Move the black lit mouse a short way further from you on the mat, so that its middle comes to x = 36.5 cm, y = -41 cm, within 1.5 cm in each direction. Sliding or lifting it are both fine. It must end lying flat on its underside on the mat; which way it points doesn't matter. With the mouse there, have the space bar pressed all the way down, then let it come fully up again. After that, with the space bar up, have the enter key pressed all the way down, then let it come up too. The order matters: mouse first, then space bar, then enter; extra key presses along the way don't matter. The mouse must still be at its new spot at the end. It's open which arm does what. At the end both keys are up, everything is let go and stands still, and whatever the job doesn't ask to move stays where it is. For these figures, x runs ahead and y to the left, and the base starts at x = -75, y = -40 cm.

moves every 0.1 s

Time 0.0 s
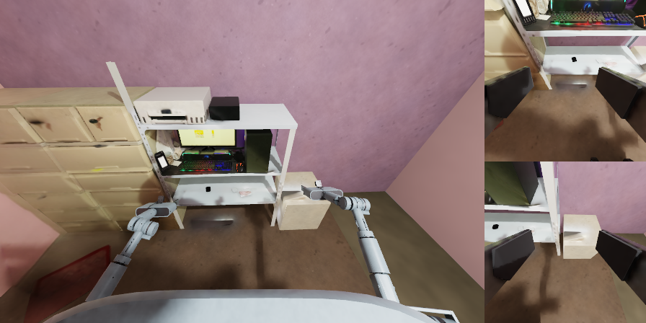C538 R600676412500558581600497503087e607652264 L393689397498560580600500503088e390656248 E500537

B505499493
L499500502 B510498489
L499499502 B514497485
B518497483
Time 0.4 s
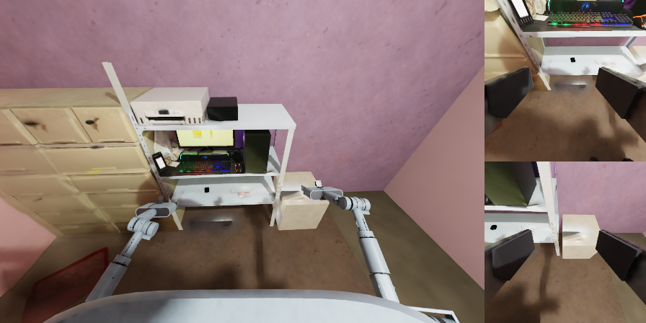C538 R601676412500558581600497502087e607652264 L393689398498560580600500502088e390656248 E500537

B519496482
B519496481
B519496481
B519495481
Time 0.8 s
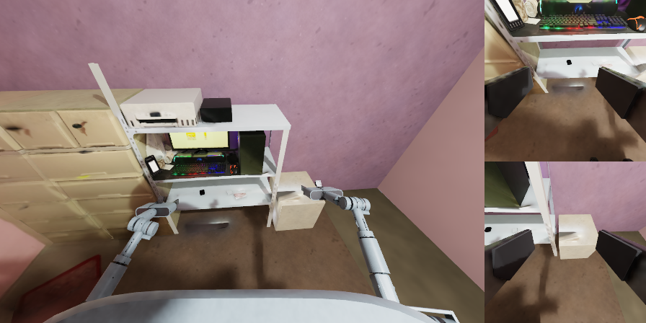C538 R606671411500558581600497502087e612648263 L398684397498560580600500502088e395651248 E500537

B519495481
B519495481
B519496481
B519496481
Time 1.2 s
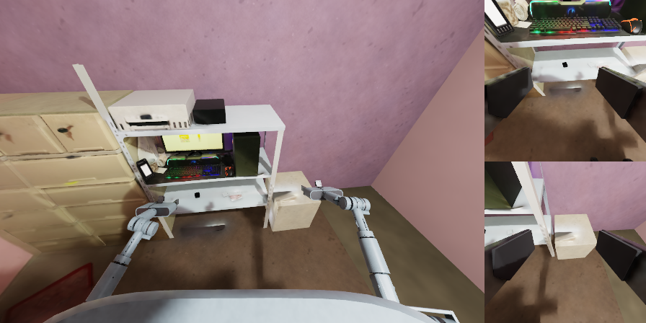C537 R603673413500558581600497502087e609650265 L395686399498560580600500502088e392654249 E500537

B519496481
B519496481
B519496481
B519496481
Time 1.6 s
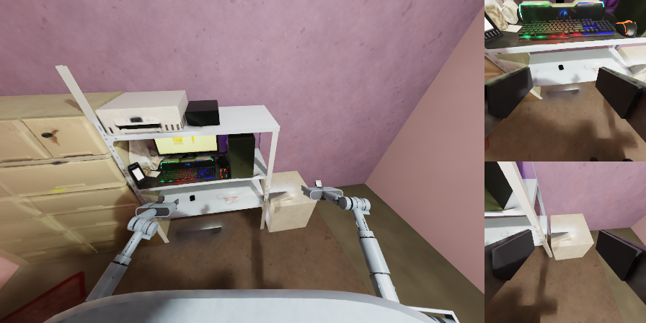C538 R601674412500558581600497502087e608651264 L394687398498560580600500502088e391655248 E500537

B519496482
B519495482
B519495482
B519495481
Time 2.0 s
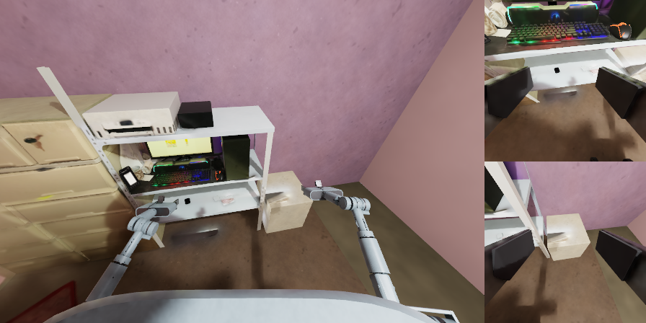C537 R600673415499558581600497503087e608650267 L393686399498560580600500503088e391654250 E500537

B519496481
B519496481
B519496481
B519496481
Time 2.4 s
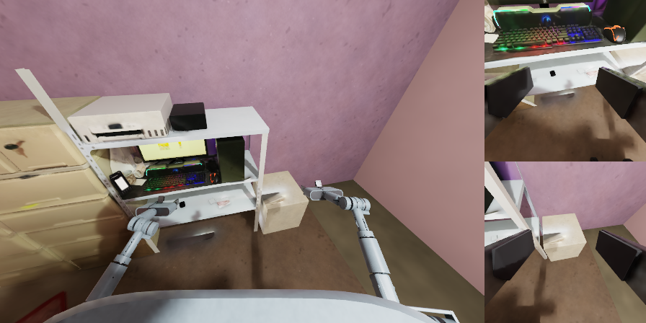C538 R601676412499558581600497503087e608653264 L393689396497560580600500503088e392657246 E500537

B519496481
B519496481
B519496481
B519496481
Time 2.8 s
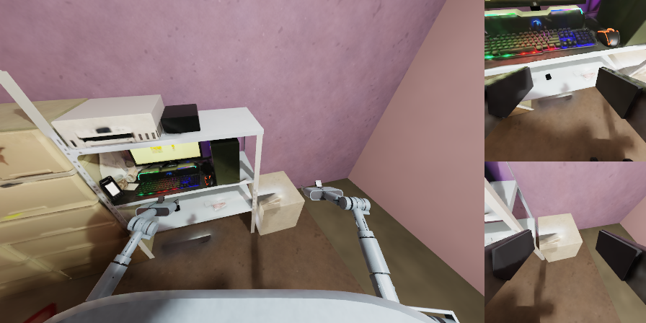C537 R601675416500558581600497502087e606651268 L393688404499560580600500502088e389655254 E500537

B519496481
B519496481
B519496481
B520496481
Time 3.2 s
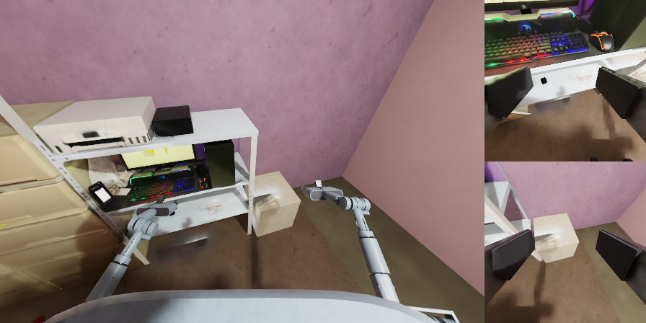C537 R602675414500558581600497502087e608652266 L395688400498560580600500502088e392656250 E500537

B520496481
B520496481
B519496481
B519496481
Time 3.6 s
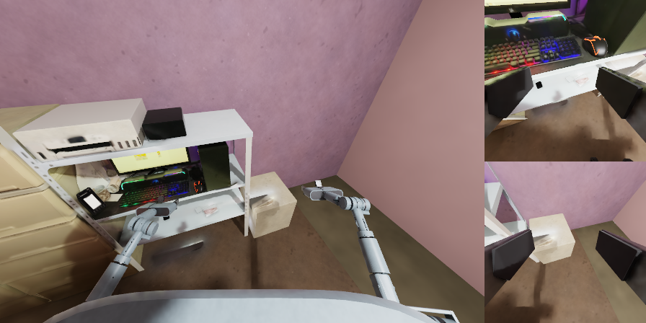C537 R601671414499558581600497503087e608648266 L394684399498560580600500503088e392652249 E500537

B519496481
B519496481
B519496481
B519496482
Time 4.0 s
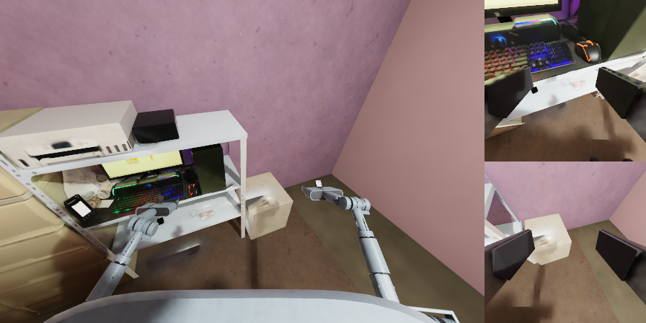C537 R601673414500558581600497502087e606650266 L393686400498560580600500502088e390653251 E500537

B519496482
B519496482
B519496481
B519496481
